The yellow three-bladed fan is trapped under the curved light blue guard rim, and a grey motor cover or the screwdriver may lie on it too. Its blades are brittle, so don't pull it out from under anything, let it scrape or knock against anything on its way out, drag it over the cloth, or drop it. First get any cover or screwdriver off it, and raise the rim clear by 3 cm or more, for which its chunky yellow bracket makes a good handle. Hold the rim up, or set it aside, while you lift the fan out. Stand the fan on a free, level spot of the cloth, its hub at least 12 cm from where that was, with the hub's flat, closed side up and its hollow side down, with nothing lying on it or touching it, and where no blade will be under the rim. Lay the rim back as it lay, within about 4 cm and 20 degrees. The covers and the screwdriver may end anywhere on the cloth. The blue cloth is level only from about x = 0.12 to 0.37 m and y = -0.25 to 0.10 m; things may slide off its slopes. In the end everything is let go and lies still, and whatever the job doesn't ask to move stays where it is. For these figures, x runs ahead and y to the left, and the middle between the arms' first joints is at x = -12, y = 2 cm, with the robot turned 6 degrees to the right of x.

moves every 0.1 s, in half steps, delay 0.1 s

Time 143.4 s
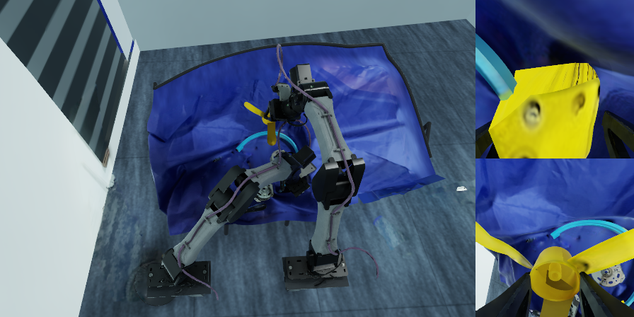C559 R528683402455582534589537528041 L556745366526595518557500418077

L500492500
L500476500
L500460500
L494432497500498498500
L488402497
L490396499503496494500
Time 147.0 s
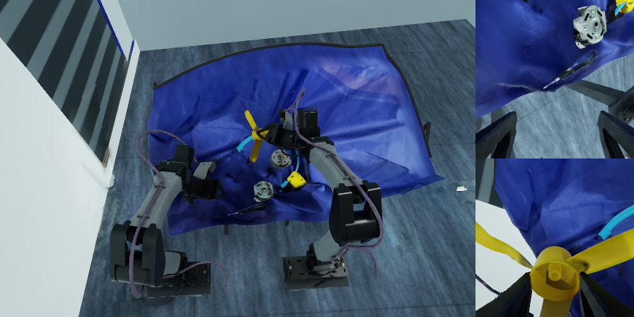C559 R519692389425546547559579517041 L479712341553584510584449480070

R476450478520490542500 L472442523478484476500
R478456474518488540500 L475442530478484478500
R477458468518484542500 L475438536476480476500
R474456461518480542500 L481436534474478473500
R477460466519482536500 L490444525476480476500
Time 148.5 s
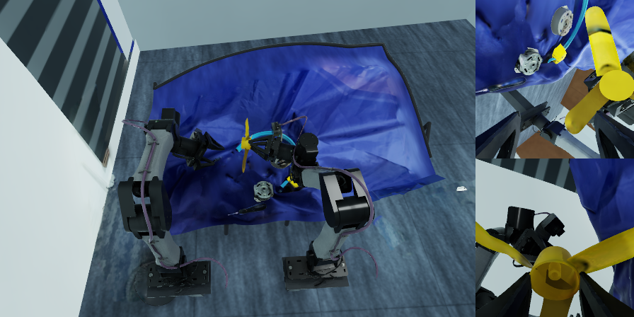C559 R509687376403497524504595530041 L485692368581558509548426547063

R495500485 L528468525475476471500
R497498490 L526472523476478474500
R499496494 L526478519475480471495
R500496496 L523482512473482471495
L519482510473482471500
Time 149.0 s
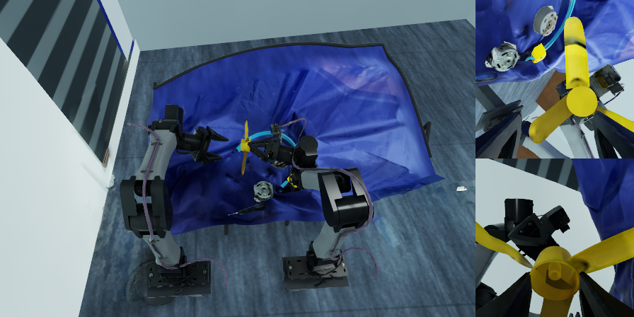C559 R508687374403496524504595531041 L489689372586550514533427560060

L515482507480486478500
L516480505478486476500
L516476503475484471500
L514476501477484472500
L512470499482488474500
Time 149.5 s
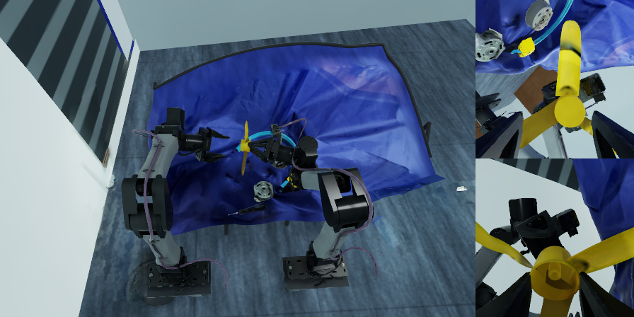C559 R508687374403496523504595531041 L491690375590541516517434574059

L508462499494492481500
L506458497499496486500
L505462494501500490500
L505468490501500492500
L503472488503502494500
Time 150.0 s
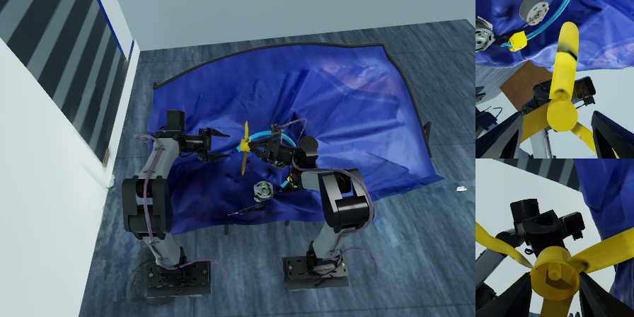C559 R508686374403496523503595532041 L492690376591536519508438578059

L503472490503502494500
L503476490
L503484492
L500492496
hold
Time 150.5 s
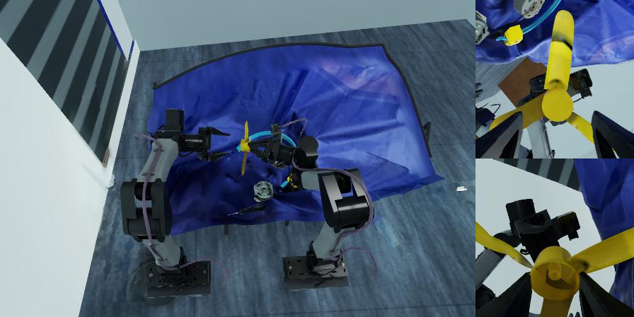C559 R508686374403496523503595532041 L493686375592533519507437577059

hold
hold
hold
hold
hold
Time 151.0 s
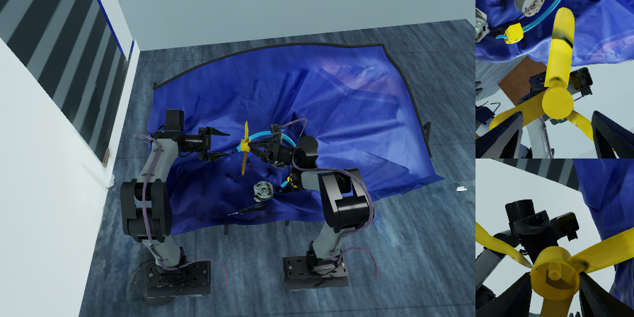C559 R508687374403496523504595531041 L493686374593533518507438578059

hold
L508500503
L516500502
L532502501500502502500
L540504502
L536506501500502502500
L530508505
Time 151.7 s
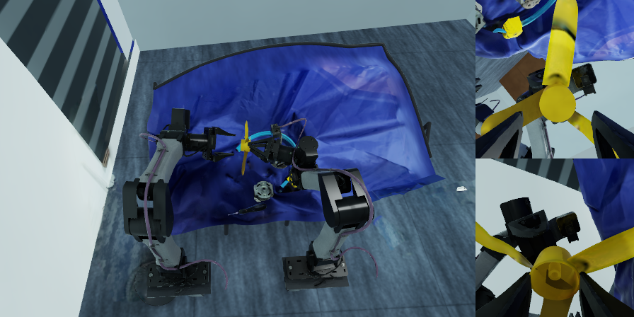C559 R508687374403496523504595531041 L498685374593532515509438578059

L522510506
L520514506501496506500
L518512506501496506500
L516510505502494504500
L514510505502494504500
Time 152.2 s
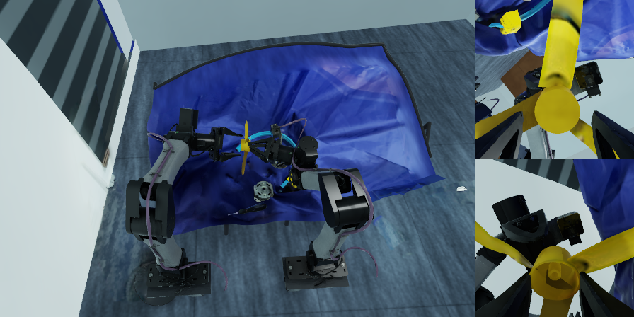C559 R508687374403496523504595531041 L503685373594532513510439578059

L514510505502494504500
L512508505504494504500
L505508507504494504500
L501508506504494504500
L499506506504496504500
